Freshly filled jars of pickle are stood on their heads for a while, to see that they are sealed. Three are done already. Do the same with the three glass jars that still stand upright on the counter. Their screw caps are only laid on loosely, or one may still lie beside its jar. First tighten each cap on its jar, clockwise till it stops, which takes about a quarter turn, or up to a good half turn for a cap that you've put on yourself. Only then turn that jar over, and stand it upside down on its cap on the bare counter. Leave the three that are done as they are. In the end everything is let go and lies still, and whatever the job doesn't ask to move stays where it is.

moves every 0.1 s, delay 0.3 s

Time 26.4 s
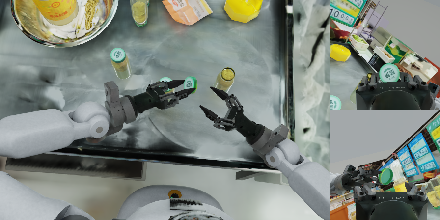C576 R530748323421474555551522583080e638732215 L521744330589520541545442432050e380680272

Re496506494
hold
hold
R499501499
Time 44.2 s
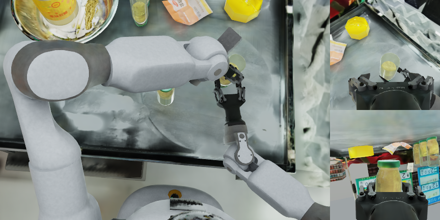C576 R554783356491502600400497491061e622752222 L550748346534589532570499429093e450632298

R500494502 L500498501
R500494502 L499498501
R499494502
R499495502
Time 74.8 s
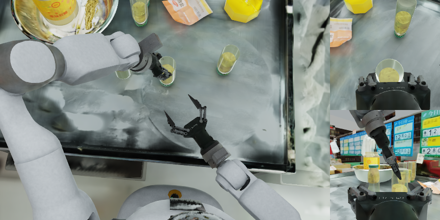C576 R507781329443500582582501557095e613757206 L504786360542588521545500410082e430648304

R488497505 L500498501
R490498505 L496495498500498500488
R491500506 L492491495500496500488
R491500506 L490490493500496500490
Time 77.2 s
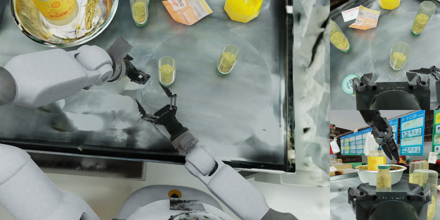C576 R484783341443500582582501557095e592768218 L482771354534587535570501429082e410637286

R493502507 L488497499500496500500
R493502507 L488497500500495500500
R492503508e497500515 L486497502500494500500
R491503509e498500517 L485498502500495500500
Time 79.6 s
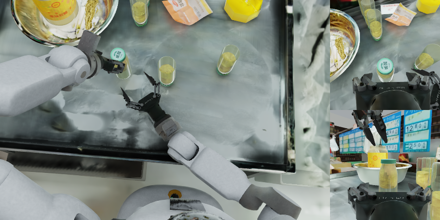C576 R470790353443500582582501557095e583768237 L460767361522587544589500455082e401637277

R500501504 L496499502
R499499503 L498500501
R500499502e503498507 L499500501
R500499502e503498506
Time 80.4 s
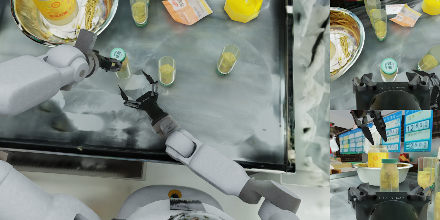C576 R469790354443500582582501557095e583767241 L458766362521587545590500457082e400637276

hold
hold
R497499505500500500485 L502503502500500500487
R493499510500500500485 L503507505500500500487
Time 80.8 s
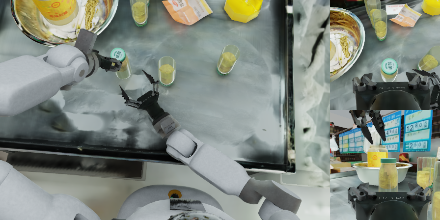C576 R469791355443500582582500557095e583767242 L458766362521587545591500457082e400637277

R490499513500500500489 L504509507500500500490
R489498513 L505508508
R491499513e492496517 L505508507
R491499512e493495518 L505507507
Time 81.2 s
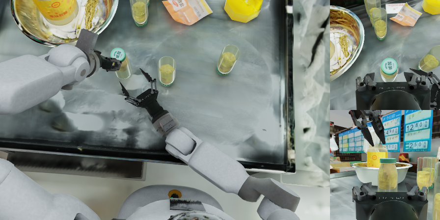C576 R468791358443500582582500557080e582767244 L458769363521587545591500458070e401638279

R492498508 L503505505
R492499507 L503504505
R492500508 L503506505
R492499509 L503506505
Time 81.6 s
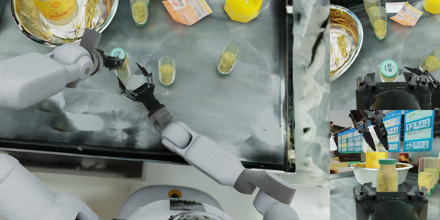C576 R465790362443500582582500557080e579766249 L460772365521587545591500458070e403640282

R493498508e496495514 L503506505
R494499507e497494515 L503505504
R493499506 L503504504
R494500505 L503503504
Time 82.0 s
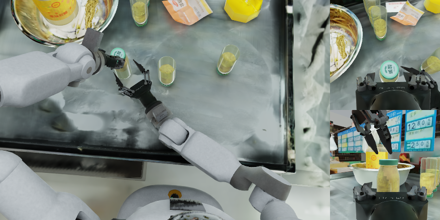C576 R463790366443500582582501557080e577765252 L460774366521587545591500458070e404641284

R494499505 L503503504
R495499503 L502503502
R496499503e499495510 L502502502
R496499504e499494511 L503502502
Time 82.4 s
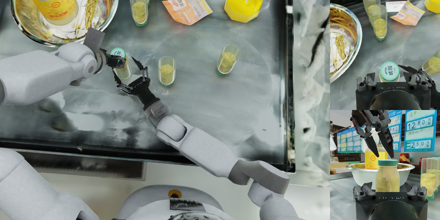C576 R461790368443500582582500557080e576763256 L461776368521587545591500458070e405642286

R495498504 L503503503
R496500504 L503503503
R495499503 L503503503
R495499503 L503502503
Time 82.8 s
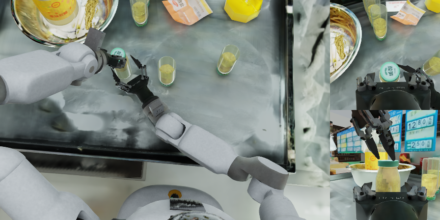C576 R460790369443500582582500557080e575762259 L461777368521587545591500458070e406643287

R495499504e497495510 L502503503
R495499504e497494511 L503503503
R495499504 L503503503
R495499502 L502501502
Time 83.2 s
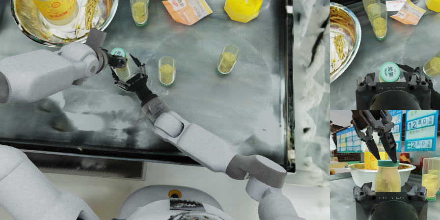C576 R459790371443500582582501557080e574761260 L461779369521587545591500458070e407644288

R496499501500500500460 L502500502501500500460
R497499500500500500460 L502500501501500500460
R498499500500500500460 L502501500500501500460
R498499500500500500460e501496507 L501501500500501500460
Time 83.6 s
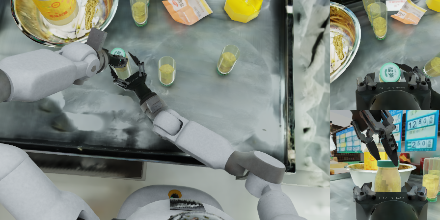C576 R458790372443500582582500557071e573760263 L462779370521587545591500458061e407645289

R498499500500500500460e501496507 L501501500500500500460
R498500499500499500460 L501501499500500500460
L502501499
L501501499
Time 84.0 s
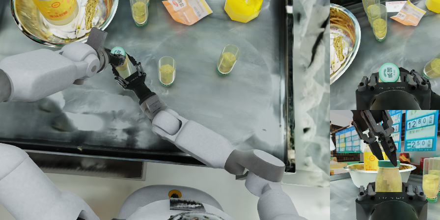C576 R458790372443500582582500557061e573759264 L462779370521586546591500458050e407645289

L501501499
L501501499
L501501499
L501501499
L501501499499508500490
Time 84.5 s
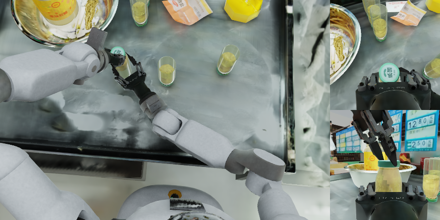C576 R458790372443500582582500557061e573759264 L462779370521586546591501458050e407645289

L501501498499517500490
L500501499500519500490
L500501499500519500490
L500501499499519499490
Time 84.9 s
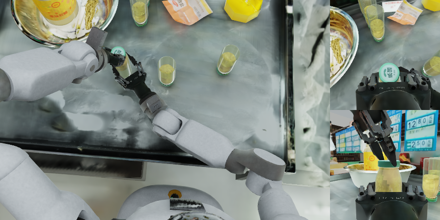C576 R458790373443500582582501557061e573759264 L462779370526587543585501447050e407645289

L500501499499519499490
L500501500500519500490
L500501499500520500490
L500501499500520500490
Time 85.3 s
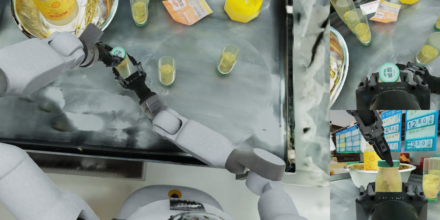C576 R458790372443500582582501557061e573759264 L463779370537587533566500425050e408645290

L500501500499519500490
L500501500499519500490
L500501500500520500490
L500501500500520500490
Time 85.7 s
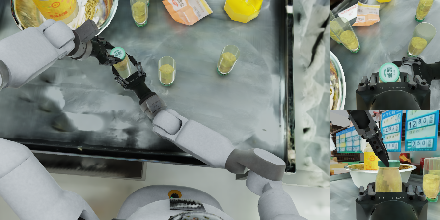C576 R458790372443500582582501557061e573759264 L462779369545587522542501409050e410648293

L500501500500520500490
L501501500500520500490
L501501500500519500490
L501501500500520500490
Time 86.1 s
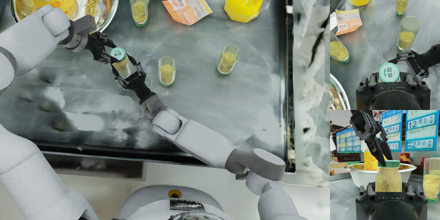C576 R458790372443500582582501557061e573759264 L462779369549587508514501401050e415651298

L501501500500520500490
L501501501499517500490
L501501501500514500490
L500500500500500500490
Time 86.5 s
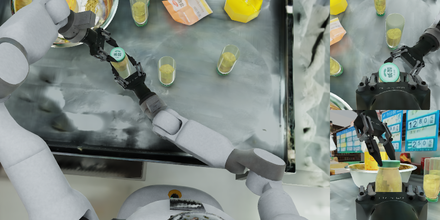C576 R458790372443500582582501557061e573759264 L462779369549587494486501401050e419656302

L500500500500500500490
L500499499
hold
hold
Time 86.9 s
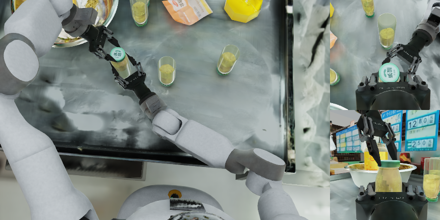C576 R458790372443500582582501557061e573759264 L462779368549587489478500402050e422659305

hold
L500499500500500500532
L500499500500500500532
L497494501500498500529
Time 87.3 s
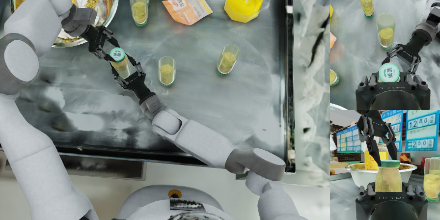C576 R458790372443500582582501557061e573759264 L462779368548587488476500403050e421660305

L494488502500496500511
L492485503500494500500
L490487502500494500500
Re502496507 L491488501500495500500
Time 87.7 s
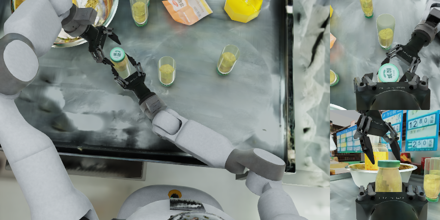C576 R458790372443500582582501557061e573759265 L462777369549587489478500402081e421658304

Re502495507 L490487502500494500500
L491486502500494500500
R502499502 L491489502500495500500
R502493502 L495492500500495500514
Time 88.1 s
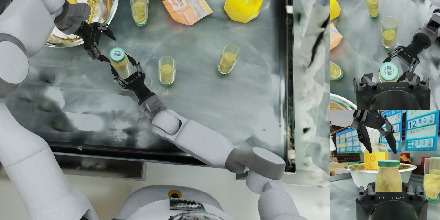C576 R457790372442500582582501558061e573758265 L459772369549587492485500401081e418655301

R501488501 L497494499500494500514
R500482500 L499494498500494500510
R499479500 L499495498500494500500
R499479501 L499495498500494500500
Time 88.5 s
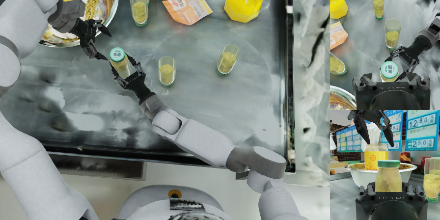C576 R458790372443501582582500557061e574758266 L457768370550587496492500400091e416652299

R499480501 L498495498500494500500
R499482501e506492509 L498495498500495500500
R499481501e506492510 L498495498500495500500
R498481500 L499495499500494501500
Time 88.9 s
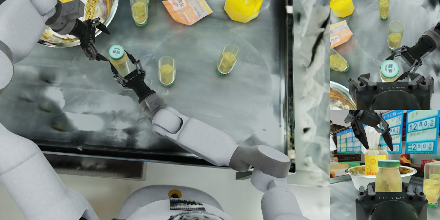C576 R458783372443501582582500557061e577757267 L457766369550587500499500400093e414648296

R498481499 L499495499500494501500
R499481499 L499494498500494500500
R500480501 L498495498500494500500
R500480501 L498495498500494500500
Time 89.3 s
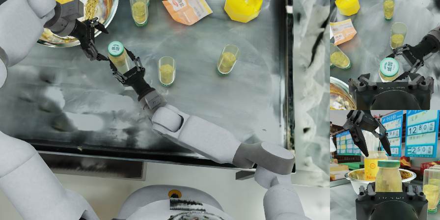C576 R458778372443501582582500557061e579755269 L458764369549587504506501400093e413645293

R499482500 L499496498499495500500
R499488500512500487490 L498492497499491500500
R499494500522500472490 L498488497500487500500
R499497500520500473490 L499488496500488500500
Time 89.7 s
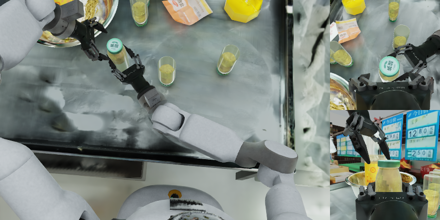C576 R458772372443501582582500557061e581753271 L458762368549587507514500401093e411642290

R499496500521499474490 L500489494499489500500
R499496499524499470490 L500488494500487500500
R500497500521500473490 L500489496500489500500
R499496500521499473490 L500490494499489500500
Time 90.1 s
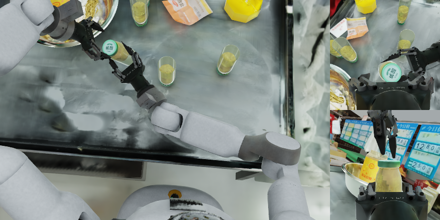C576 R458771372443501582572453551061e582747277 L458757368547587515530500405093e409637285

R498496499524499469490 L499488495499486501500
R497494499521499474490e496483514 L500488495500489501500
R495494497522499474490e495484513 L500490494500489500500
R497498498523499471490 L498490495499487500500
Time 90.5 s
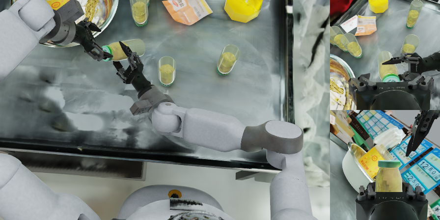C576 R459772373444502583541414530061e583739284 L458752367543587523547500412093e407633279

R497497499521499473490 L499489495499489500500
R498495500520499475490 L500490495500490500500
R497496499519499476490e505522484 L499491495500490500500
R498497499517499478490e510545466 L500492495499491500500
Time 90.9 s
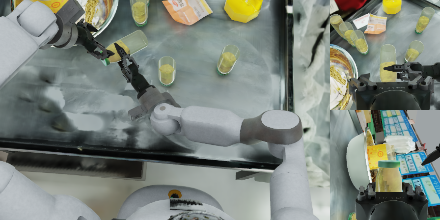C576 R459771373444501583504400503061e581734289 L458747366539588529560500420093e405629273

R505501503515502480490e509541468 L499493496499492501500e510487494
R510503506516503479490e506525479 L499493497499493501500e514485495
R507500504514502482490 L498493497500493501500
R502500501511501486490 L497495497500493500500
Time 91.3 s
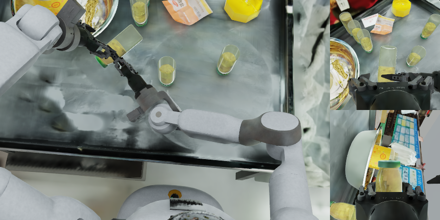C576 R456770371441500581473406481061e581737287 L458744364534588534570500429093e405626269

R499498499511500487490e499499501 L498496496499494500500
R498497499510499488490 L498496498499495501500e516487497
R497499498508499489490 L498496498500495501500e519485498
R497497499507499492490e499503498 L498496499500496501500
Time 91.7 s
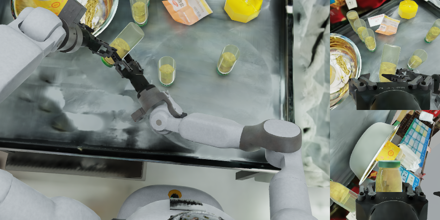C576 R459771373443500582451420466061e582741284 L458741364531588536576500435093e409622267

R496495498507499492490e499507495 L497498498500496500500
R499500499507500491490 L497496498500496500500
R499499499508499490490 L498496497500495500500e514489496
R497498499509499489490e500501499 L498496498500495501500e518487497
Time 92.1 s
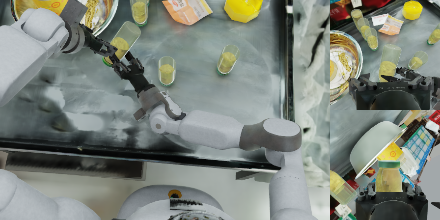C576 R458771373443501582440432459061e582740284 L458740364529588538580500440093e414618266

R496496499510499489490e499505495 L497496498500495501500
R498499498508500490490 L497495498499495500500
R498501498508499489490 L497495498499495500500
R496498498507498491490e500505496 L498496499500496501500e515491497
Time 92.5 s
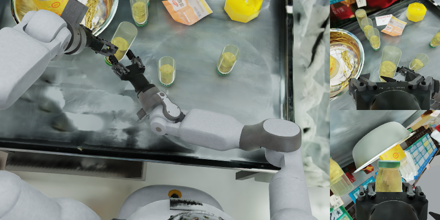C576 R458770373443500582430448451061e582740284 L459738363526588540584500445093e418614265

R496497498517499477490e499499501 L499498499e516491499
R500500499527500464490 L498500499
R497498498518499476490 L497500499
R495495499506498494490 L498500500
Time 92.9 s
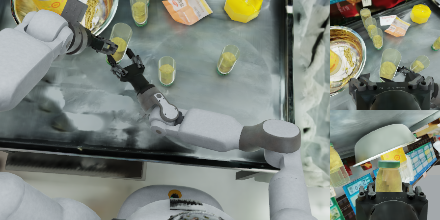C576 R459771373444501583420474446061e582740284 L459736362524588541586501449093e421613264

R497499498 L498500500
R498500499
R498500499
R498500499
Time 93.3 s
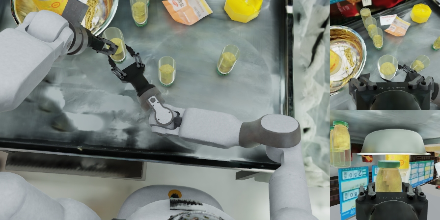C576 R458770373443500582418499443061e581737287 L458736362523588541586501449093e422612264

R498499499
hold
hold
hold
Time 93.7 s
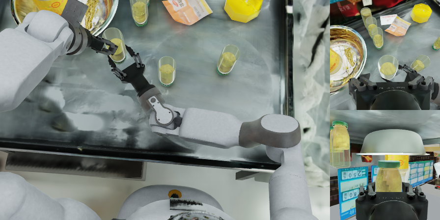C576 R458771372443500582418499443061e581737287 L458736362523588541586501449093e422612264

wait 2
L501505503500500500486
L502510505500500500486
L503514506500500500489
Re502508494 L505513506
Re502510492 L505514506
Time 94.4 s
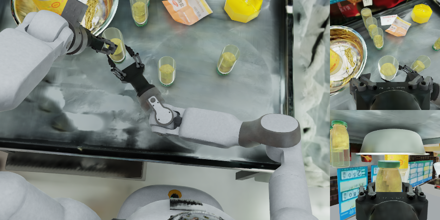C576 R458770372443500582418499443061e581737287 L458738363523588541586501450083e422613265

R503502501 L503509504e506502510
R503503501 L503508504e507502510
L503510506
L503515506
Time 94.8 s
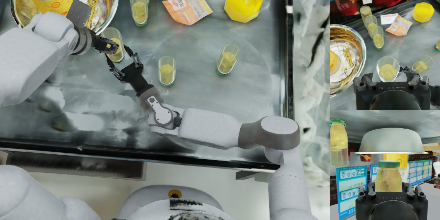C576 R458770372442500582418499442061e581739286 L459743365524588541586500450080e423615270

L504513506
Re501508493 L505513506
Re501508493 L505513507
L505512506
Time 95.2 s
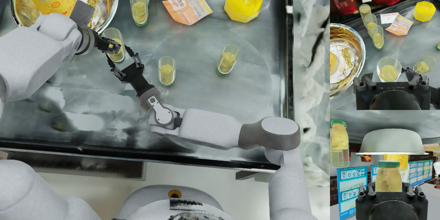C576 R458770372442500582418499442061e581739285 L460748367523588541586500450080e425617274

L503507504500500500460
L503503502500500500460
L502501501500500500460
L502501501500500500460
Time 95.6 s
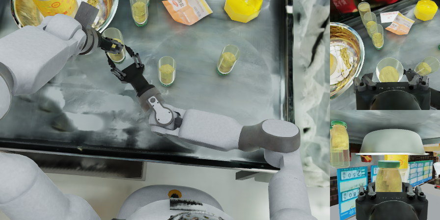C576 R458770372443500582418499443061e581741284 L461752369523588541587500450071e426619278

R500499499500500500535 L501501501500500500460
R500499499500500500535e501506494 L501501501500500500460
R503500494500500500531e505507493 L501506500
R508506489499500499513 L501510501
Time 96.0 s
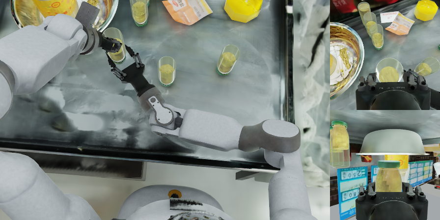C576 R458770372443500582418499443063e582741283 L462752370523588541587500450062e426619279

R510505487 L501514500
R510503486 L501515500
R509504485 L501514501
R509504486 L501514501
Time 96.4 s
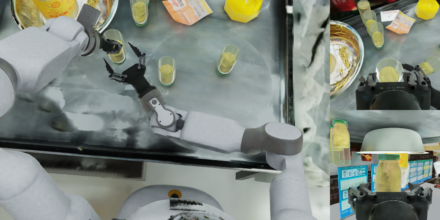C576 R460769370443499582418500443095e584742281 L462756369523588541587500450062e426621281

R507504488 L501510502
R508503488e510506490 L501510502
R508503487e511507489 L501511502
R510504487 L501514502
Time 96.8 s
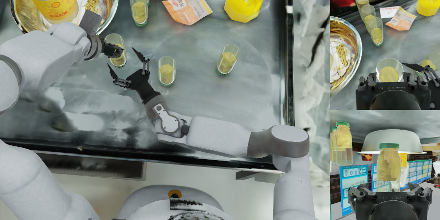C576 R463769365443499582418500443095e589743279 L462762369523589540587500450062e426624284

R510503487 L501514502
R510503487 L501513502
R509503486 L500513502
R507503488 L501511502
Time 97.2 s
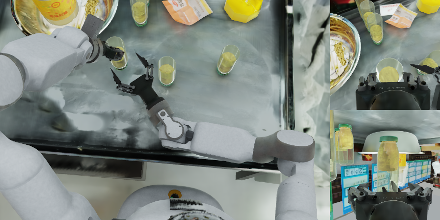C576 R467769361443499582418500443095e593744277 L462768369523589540587500450062e427627287

R504504493 L500510502
R501503497 L501510502
R501503498 L500511502
R501503498 L501510502
